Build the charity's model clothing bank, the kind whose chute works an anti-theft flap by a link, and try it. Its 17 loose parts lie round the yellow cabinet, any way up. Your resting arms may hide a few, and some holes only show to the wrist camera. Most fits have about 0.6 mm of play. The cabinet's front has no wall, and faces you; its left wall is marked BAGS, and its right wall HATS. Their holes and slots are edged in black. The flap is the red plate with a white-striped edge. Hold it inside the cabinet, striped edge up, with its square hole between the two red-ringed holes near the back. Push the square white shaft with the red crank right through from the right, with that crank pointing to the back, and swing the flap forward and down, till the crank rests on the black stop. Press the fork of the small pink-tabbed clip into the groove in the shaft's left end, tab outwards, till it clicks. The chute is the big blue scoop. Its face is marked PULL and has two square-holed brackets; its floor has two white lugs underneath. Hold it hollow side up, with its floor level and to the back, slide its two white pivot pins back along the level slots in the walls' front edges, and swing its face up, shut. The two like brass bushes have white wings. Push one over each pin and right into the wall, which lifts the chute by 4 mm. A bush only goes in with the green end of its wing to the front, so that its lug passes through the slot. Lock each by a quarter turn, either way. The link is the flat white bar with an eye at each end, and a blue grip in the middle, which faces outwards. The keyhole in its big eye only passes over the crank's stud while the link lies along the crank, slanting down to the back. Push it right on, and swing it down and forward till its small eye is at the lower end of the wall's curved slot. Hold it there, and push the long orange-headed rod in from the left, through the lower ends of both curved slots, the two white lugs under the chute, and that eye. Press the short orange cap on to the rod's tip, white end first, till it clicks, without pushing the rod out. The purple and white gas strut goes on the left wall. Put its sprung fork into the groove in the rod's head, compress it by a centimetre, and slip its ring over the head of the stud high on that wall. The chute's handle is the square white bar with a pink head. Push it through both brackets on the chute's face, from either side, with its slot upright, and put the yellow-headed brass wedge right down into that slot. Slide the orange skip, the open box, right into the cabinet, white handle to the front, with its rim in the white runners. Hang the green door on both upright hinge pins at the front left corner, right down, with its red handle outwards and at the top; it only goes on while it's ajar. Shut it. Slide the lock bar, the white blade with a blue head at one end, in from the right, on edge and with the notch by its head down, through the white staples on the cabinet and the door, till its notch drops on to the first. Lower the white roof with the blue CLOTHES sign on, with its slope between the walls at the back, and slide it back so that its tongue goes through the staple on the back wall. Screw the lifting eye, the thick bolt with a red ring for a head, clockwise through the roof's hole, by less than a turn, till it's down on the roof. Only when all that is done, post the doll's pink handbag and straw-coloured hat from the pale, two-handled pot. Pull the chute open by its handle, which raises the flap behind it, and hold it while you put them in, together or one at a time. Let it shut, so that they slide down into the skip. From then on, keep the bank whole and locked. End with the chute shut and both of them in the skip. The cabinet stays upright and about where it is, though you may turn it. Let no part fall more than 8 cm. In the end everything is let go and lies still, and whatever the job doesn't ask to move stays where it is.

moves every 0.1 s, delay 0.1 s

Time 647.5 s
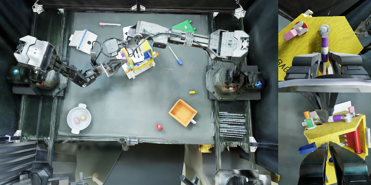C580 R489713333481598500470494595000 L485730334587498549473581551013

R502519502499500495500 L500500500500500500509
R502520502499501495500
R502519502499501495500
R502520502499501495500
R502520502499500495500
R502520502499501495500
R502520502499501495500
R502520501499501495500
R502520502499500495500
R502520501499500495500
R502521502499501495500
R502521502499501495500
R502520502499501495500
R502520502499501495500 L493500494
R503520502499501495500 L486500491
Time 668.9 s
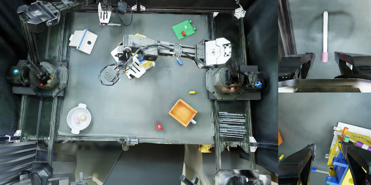C580 R488709308497598482430511570040 L452757400496600502501499600036

R499504497 L504496500
R499504497 L505493501
R499504497 L504493501
R499504497 L505493501
R499504496 L504493501
R499503497 L504493501
R499504497 L505492502
R499503497 L504493501
R499503496 L504493501
R499503497 L505492502
R499504497 L505493501
R499504496 L505493501
R499504496 L505493501
R500503496 L505493501
R499504497 L505493501
R499503497 L505493502
R499503497 L505492502
R499503497 L505492502
R499503497 L505493501
R499503496 L505493501
R499503497 L504494502
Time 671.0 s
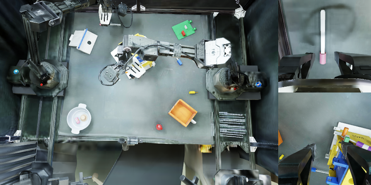C580 R488709308498598482430511570040 L452758399494600500501500600036

R499503497 L504494502
R500502496 L503494502
R499503496 L503495502
R499503497 L503495502
R507499500500506504500 L503495502
R515494504499512508500 L503494502
R534482510498520514500 L503494502
R549476516498526518500 L502495501
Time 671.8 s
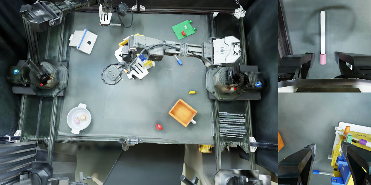C580 R492708308491598482436508576040 L452758399495600500502500600036

R559476520498528518500 L502496501
R561477520498527517500 L501496501
R561480519498526516500 L501496501
R561480520498526516500 L501496501
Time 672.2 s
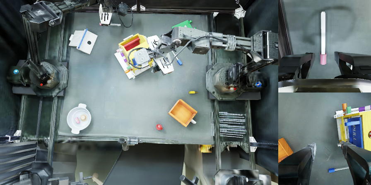C580 R512697314463592487463499593040 L452758400495600500502500600036

R560482520498527516500 L501496501
R560482521498528516500 L501496501
R547488518498526515500 L501497500
R535492514498523513500 L501496501
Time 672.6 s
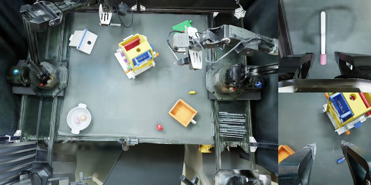C580 R534687320440580500497498600040 L452758400495600500502500600036

R517501509499514506500 L501496501
R504506504500505500500 L501496501
R497508502 L501496502
R496509501501500497500 L501496501
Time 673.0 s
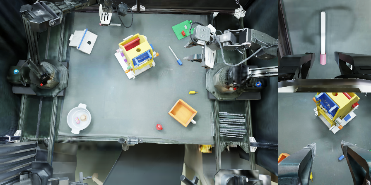C580 R542684323433573509513500599040 L452758400495600500502500600036

R495509501 L500496501
R495509500500500497500 L501497500
R495509500500500497500 L501496501
R495509501500500497500 L501496501
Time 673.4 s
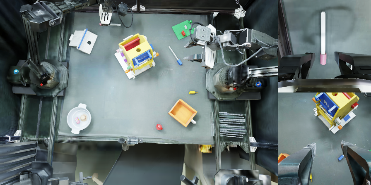C580 R542684323432573509514500599040 L452758400495600500502500600036

R495508501500500497500 L501497501
R495508501500500497500 L500497501
R495507501500500497500 L500497500
R495508501500500497500 L500496501
R495508501500500497500 L500497500
R495509501500500496500 L501497500
R495508500500500497500 L501497501
R495508501500500497500 L500497501
R495508501500500497500 L500497501
R495508501500500497500 L500497501
R495508501500500497500 L500497501
R495509501500500496500 L500497500
R495509501500500496500 L500497501
R495509501500500496500 L500497501
R495508501500500497500 L500498500
R495508501500500497500 L500497500
R495508500500500497500 L500498500
R495508501500500497500 L501497500
R495509501500500496500 L501496501
R494509501500500496500 L501496500
R495508501500500497500 L501497500
R495508501500500497500 L501497501
R495508501500500497500 L501497501
R494509501500500496500 L500498501
R494509501500500496500 L501498501
R495508501500500497500 L500498500
R495509501500500496500 L501498501
R494509501500500496500 L501497501
R494509501500500496500
R494508501500500497500
R495508501500500497500
R494508501500500497500 L501498501
R495508501500500497500
R495509501500500496500
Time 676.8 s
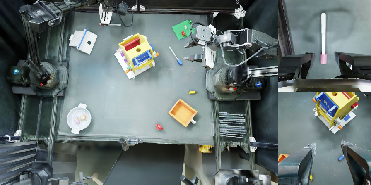C580 R542684323432573509514500599040 L453757400495600501502500600036

R494508501500500497500
R495509501500500496500
R494508501500500497500
R495509501500500496500
R495508501500500497500
R495509501500500496500
R494508501500500497500
R494508501500500497500
R495508501500500497500
R495509501500500496500
R495509501500500496500 L500503500
R495508501500500497500 L500506500
R495508501500500497500 L499507499
R494508501500500497500 L498510498
R495509501500500496500 L498512498
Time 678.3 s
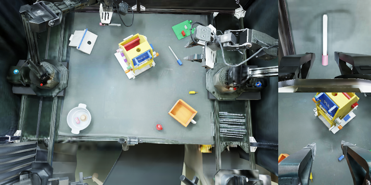C580 R542684323432573509514500599040 L454757401497600502502498600036

R495509501500500496500 L496513497
R495508501500500497500 L496516496
R494509501500500496500 L495518495
R495509501500500496500 L495518495498500502500
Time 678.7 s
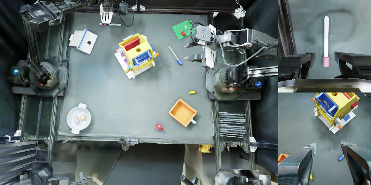C580 R542684323432573509514500599040 L454758401498600503502497600036

R495508501500500497500 L495517495
R495508501500500497500 L495518495
R495508501500500497500 L495517495498500502500
R495508501500500497500 L494517496498500502500
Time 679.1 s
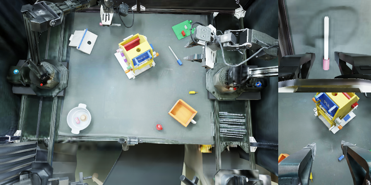C580 R542684323432573509514500599040 L454760401498600503502497600036

R494508501500500496500 L494519495498500503500
R495508501500500497500 L494517495498500503500
R495508501500500497500 L494517494497500503500
R495508501500500497500 L494518495498500502500
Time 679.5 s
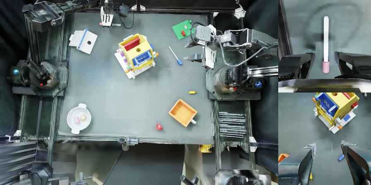C580 R542684323432573509514500599040 L454763401498600503503497600036

R494509501500500496500 L494517495498500502500
R494509501500500496500 L494515496498500502500
R494509501500500496500 L494514495497500503500
R495508501500500497500 L494514495497500503500
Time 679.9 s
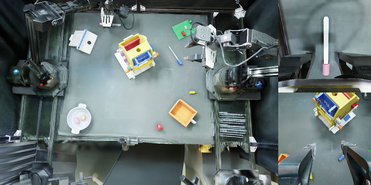C580 R542684323432573509514500599040 L455765401498600504503496600036

R495508501500500497500 L494513495498500503500
R494508500500500497500 L495512496
R495509501500500496500 L495513496
R495509501500500496500 L494514496498499502500
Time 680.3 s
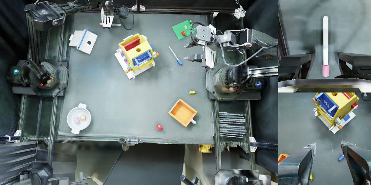C580 R542684323432573509514500599040 L454766401498600503503497600036

R494509501500500496500 L495513496
R494508501500499497500 L494513495498500502500
R494508500500499497500 L494512495497500502500
R495508502500500497500 L494512495497499502500
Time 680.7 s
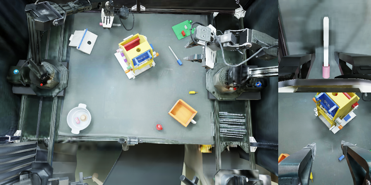C580 R542684323432573509514501599040 L455767401498600504503496600036

R495509502500500496500 L493511495497499503500
R495509502500500496500 L493511495497500503500
R495508502501500497500 L500500500500500500500
R495508502501500496500 L500500500
R495509502501500496500
R495508501500500497500
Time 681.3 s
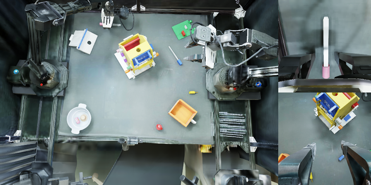C580 R542684323432573509514500599040 L455767401498600504503496600036

R495509501500500497500
R494509501500500496500
R495509501500500496500 L498501500500500500464
R494508501500500497500 L499501499500500500464
R495508501500500497500 L499500499500500500478
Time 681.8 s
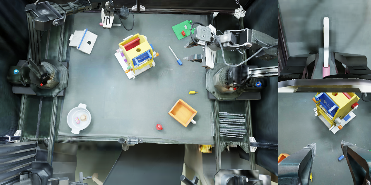C580 R542684323432573509514500599040 L455767401499600504503496600016

R494508501500500497500 L499501499499500501492
R495509501500500496500 L498501499499500501492
R494508501500500497500 L498501499499500501492
R494508501500500496500
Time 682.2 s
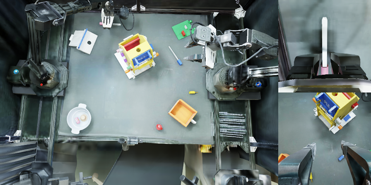C580 R542684323432573509514500599040 L455767401498600504503496600009

R494508501500500497500 L499501499
R495508501500500497500
R494507501500500497500
R494508501500500496500
R495508501500500497500
R495508501500500497500
R494509501500500496500
R494508501500500497500 L499502500
R494508501500500497500 L498502500
R494508501500500497500
R495509501500500496500 L499502500
R495509501500500496500 L500502500
R495508501500500497500
R495509501500500496500
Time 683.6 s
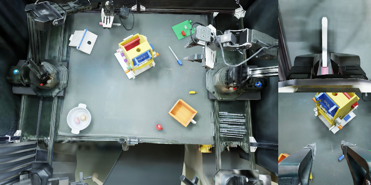C580 R542684323432573509514500599040 L455766401498600503503497600009

R495508502500500497500
R494509501500500496500 L499502500
R495508502500501497500 L499502500
R495508502500500497500 L500502499
R494508501500500497500 L499502500
R495508502500500496500
R495508502500500496500
R495508502500500497500 L499502499
R494508502500500497500
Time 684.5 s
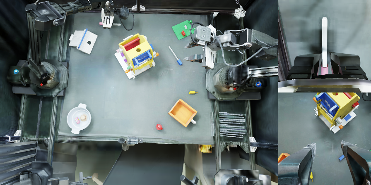C580 R542684323432573509513501599040 L455767401498600503503497600009

R494508502501500497500
R494508502501500496500
R495509503501500496500
R495508501500500497500
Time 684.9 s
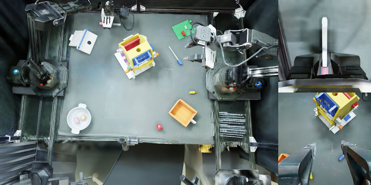C580 R542684323432573509514500599040 L455767401498600503503497600009

R494508501500500497500
R497504500500500498500 L500495499
R500500499499500500500 L500489500
L501478500
R497504500 L502468502
R496507501 L510456506504499495492
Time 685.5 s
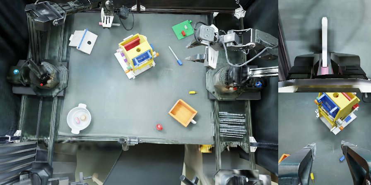C580 R543682322430571508513502599040 L454764400496600502503498600009

R495508502501500497500 L519450507506498492492
R495508502500500497500 L529443509510497487492
R495508502500500497500 L537438509512495483492
R495508502500500496500 L543433509513494479492
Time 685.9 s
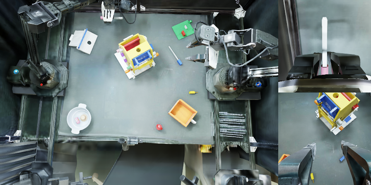C580 R544682322430571508513502599040 L460750403505600508500492600009

R495508502501500496500 L543430506512494478492
R495508502501500497500 L543429502511495477492
R495509503500500497500 L542428499510494477492
R495508502500500497500 L541426495509494476492
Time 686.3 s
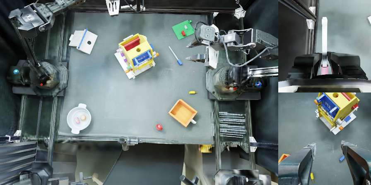C580 R544682322430571508513501599040 L475730404527594522490480598009

R495508502500501496500 L539426492507495475492
R495508503500501496500 L537425488506495475492
R495508503500500496500 L536424485505495474492
R494507501500500497500 L534424480503495473492
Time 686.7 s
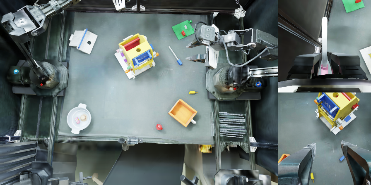C580 R544682322430571508513502599040 L489708401549582530478478595009

R494508503501500497500 L532424477502496473492
R494508503501500497500 L529425474500496473492
R494508502500501497500 L528425472498497472492
R495508503500501496500 L525425468496497471492
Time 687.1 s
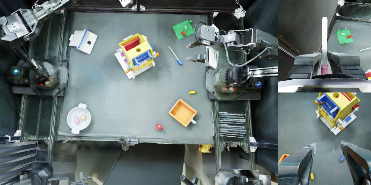C580 R544682322430571508513502599040 L500686393569564534467486594009

R495509502500500496500 L523426466494498471492
R494508501500500497500 L520427462492499471492
R494508502500500497500 L519428460490500471492
R494508502500500497500 L516430458487500471492
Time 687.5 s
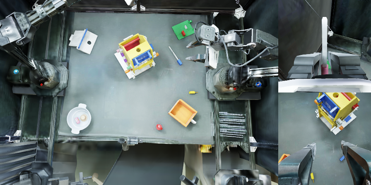C580 R544682322430571508513502599040 L510665381585542531463507593009

R494508502501500497500 L514431454485502470492
R494508502500500497500 L511432452482503470492
R495508502500500496500 L510434450480504470492
R495508502500500496500 L508441450476505471492
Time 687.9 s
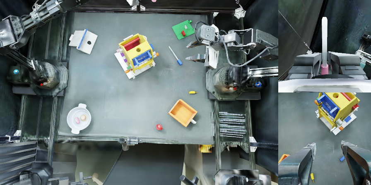C580 R544682322430571508513502599040 L516644365596517523472538588009

R495508502501500496500 L507445450474506471492
R494508503501500497500 L505454451471507474492
R494508502501500497500 L505464454470508476492
R494508502500500497500 L506477457469509480492
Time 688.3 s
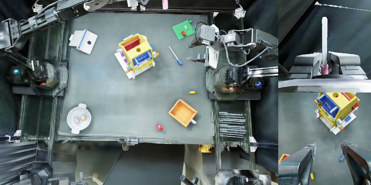C580 R544682322430571508513501599040 L520627347598491515496572569009

R495508502500500496500 L506486459467509482492
R494507502500500497500 L508497461466509485492
R495508502500500496500 L511507462465510487492
R494508502500500497500 L516523463464509491492
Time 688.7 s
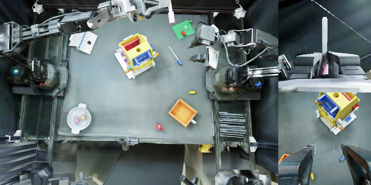C580 R544682322430571508513502599040 L522621332596475511520593532009

R495508503501500497500 L519534463465508493492
R494508503501500497500 L520548464465507496492
R494508503501500497500 L521557465466507498492
R495508503500500496500 L518564468471505501492
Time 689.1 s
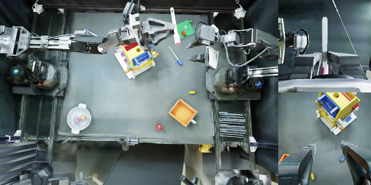C580 R544682322430571508513502599040 L527632319595472514530594484009

R495508503500500496500 L515567471476503503492
R495508503500501496500 L511568475479501505492
R494508503501501497500 L509570475481500506492
R494507502501500497500 L505570477484499506492
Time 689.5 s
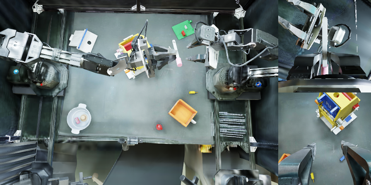C580 R544682322430571508513502599040 L532655309597481518525585454009

R494508501500500497500 L503571479486499506492
R494508501500500496500 L500572481488499507492
R494507501500500497500 L497572483490498508492
R494508500500500496500 L493571485492498509492
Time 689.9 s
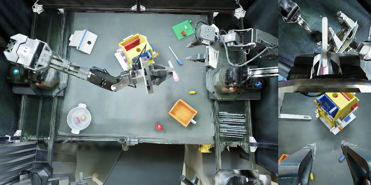C580 R544682323430571509513501599040 L533680302597493522519577439009

R495508501500500497500 L491572486493498509492
R492512496501503495500 L488572488495497509492
R490515492502505494500 L485572490497497509492
R484527479505508491500 L481570493498497510492
